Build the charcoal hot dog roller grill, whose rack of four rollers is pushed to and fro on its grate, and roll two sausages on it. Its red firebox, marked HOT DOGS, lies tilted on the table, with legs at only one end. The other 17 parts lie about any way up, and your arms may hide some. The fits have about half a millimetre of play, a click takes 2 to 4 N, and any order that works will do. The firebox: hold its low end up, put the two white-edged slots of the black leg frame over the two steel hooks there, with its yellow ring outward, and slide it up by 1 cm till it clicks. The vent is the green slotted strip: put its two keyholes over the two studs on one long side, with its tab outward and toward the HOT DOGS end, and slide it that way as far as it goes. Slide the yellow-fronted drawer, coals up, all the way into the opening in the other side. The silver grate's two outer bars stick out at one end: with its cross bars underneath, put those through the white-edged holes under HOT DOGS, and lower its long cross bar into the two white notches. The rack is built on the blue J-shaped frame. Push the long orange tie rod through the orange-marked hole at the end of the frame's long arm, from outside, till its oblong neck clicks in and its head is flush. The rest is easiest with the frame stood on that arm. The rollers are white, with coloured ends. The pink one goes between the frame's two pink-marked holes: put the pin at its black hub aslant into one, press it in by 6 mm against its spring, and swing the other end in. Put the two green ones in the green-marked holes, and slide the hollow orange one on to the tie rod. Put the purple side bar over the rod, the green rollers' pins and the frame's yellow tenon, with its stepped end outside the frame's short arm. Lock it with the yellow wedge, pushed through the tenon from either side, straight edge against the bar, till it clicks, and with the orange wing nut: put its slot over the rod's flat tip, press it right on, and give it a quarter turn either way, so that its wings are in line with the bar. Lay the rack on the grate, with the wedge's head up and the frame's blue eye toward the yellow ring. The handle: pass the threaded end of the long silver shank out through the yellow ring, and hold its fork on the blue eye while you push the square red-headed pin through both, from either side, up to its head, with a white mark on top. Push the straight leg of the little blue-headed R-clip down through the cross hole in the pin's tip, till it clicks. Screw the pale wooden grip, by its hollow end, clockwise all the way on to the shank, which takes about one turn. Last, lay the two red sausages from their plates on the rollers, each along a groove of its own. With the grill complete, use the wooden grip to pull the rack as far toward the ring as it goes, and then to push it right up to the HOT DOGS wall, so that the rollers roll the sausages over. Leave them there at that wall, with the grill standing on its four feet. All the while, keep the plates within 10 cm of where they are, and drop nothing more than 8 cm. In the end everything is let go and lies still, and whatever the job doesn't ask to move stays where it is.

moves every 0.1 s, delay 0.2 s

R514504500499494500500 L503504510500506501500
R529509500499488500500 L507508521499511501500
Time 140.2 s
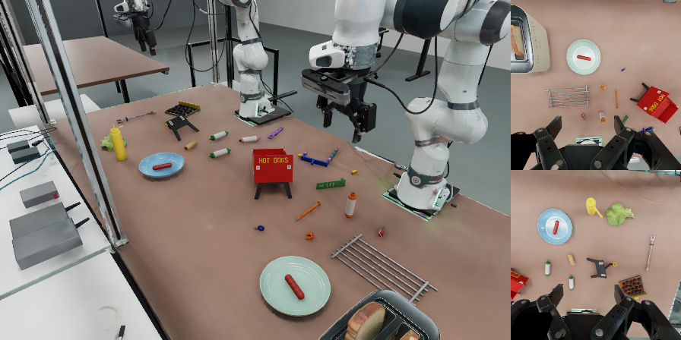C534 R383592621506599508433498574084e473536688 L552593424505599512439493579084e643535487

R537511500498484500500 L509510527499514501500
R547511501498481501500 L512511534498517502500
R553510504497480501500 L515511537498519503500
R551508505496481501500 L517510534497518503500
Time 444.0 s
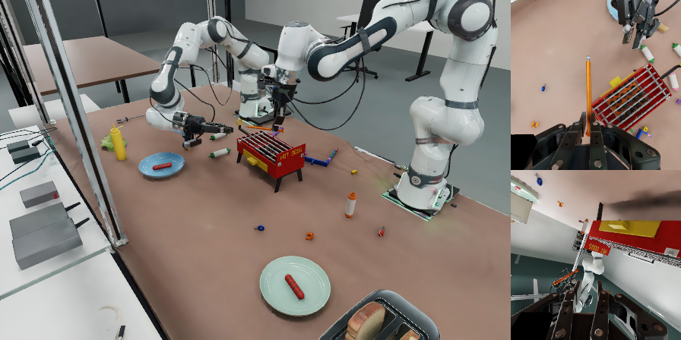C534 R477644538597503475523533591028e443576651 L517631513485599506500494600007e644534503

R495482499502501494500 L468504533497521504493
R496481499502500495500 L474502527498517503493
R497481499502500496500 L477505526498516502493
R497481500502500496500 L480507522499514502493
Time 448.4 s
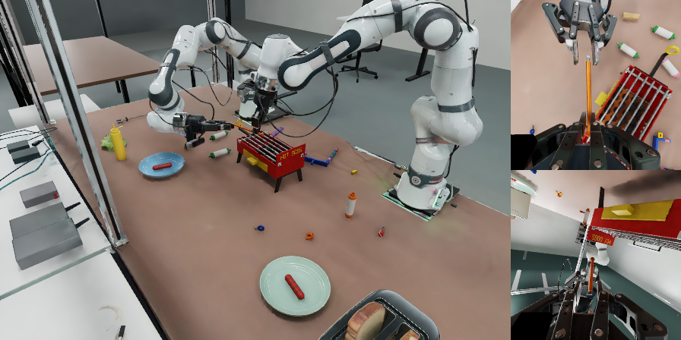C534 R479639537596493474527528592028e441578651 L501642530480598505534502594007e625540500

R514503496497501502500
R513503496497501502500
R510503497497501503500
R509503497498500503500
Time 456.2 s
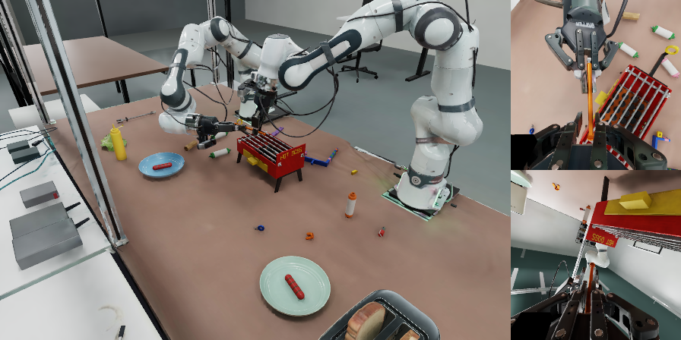C534 R491638533596494474527531591007e446576649 L502642529480598505533502594021e626540500

R498502501
R499502501
R499502501
R499502501
R499501501
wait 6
L500498500
L500495500
L501491500
L503487499
L506481499
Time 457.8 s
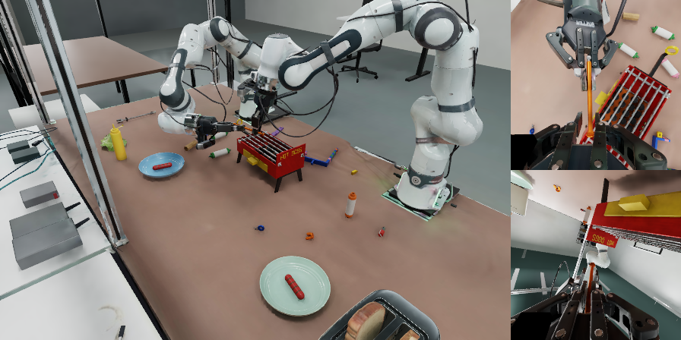C534 R490639534596494473527531591007e445576649 L502642529480598505533502594021e626540500

L508476499
L510473498
L511472498
L510476498
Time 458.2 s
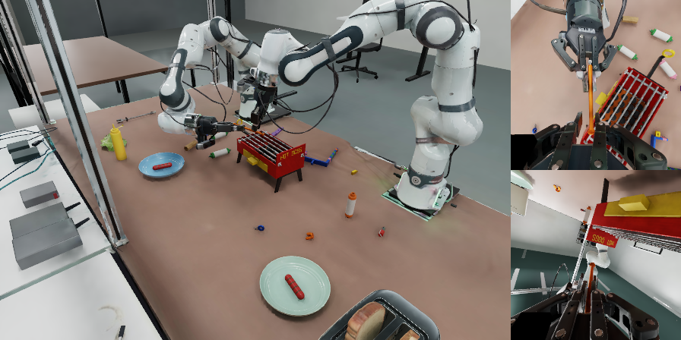C534 R490639534596494473527531591007e445576649 L501637529480598505533502594021e627539501

L509482498
L507489498
L506495499
L505498499
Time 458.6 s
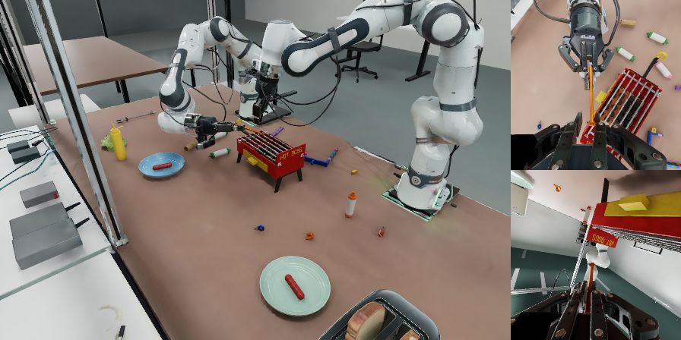C534 R490639534596494474527531591007e445575649 L503631529479598505533503594021e631538502

L505499499
L505499499
L505499499
L505499499
L505499499
L504498499
L503498500
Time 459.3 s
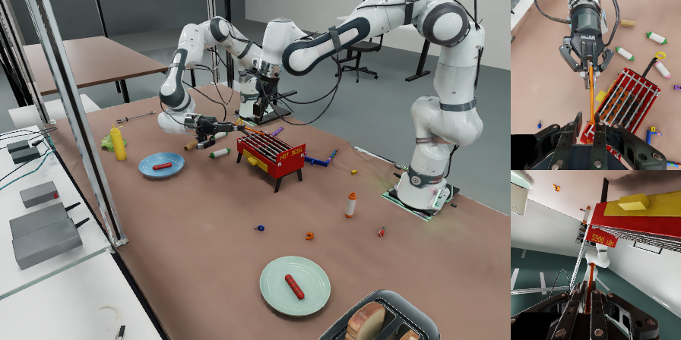C534 R491639534596494474527531591007e445575649 L503630529480598505533502594021e631538502

L503498500
L502499501
L502500501
L502500501
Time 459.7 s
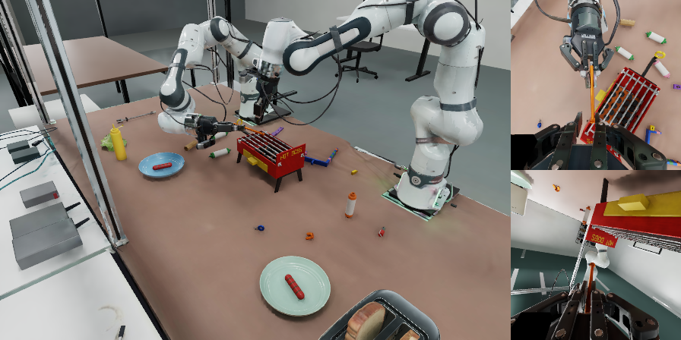C534 R491639534596494474527531591008e445575649 L504630529480598505534502594021e632538502

L502500501
L502500501
L502500501
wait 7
R501501500496498503493 L507499486499498500500
R503501502493497507493 L513496472498496499500
R505501502489496509493 L518493460496495498500
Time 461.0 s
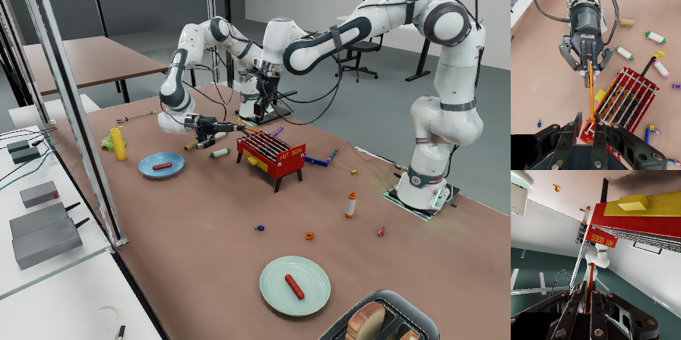C534 R491639534596494474526531591008e445575649 L504630529480598505533502594021e632537502

R505500501491496508493 L515493465496496499500
R505501501490496508493 L517492465496495499500
R505502502489496509493 L520493465497495499500
R504503502487495510493 L523493461497494498500
